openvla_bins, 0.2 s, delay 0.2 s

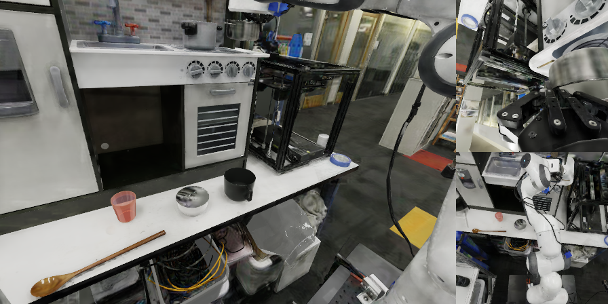R 107 -423 743, 16 24 96, -95 -22 21, 6. Camera 585, 8 -87 -48

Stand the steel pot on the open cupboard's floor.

129 129 128 128 128 127 0
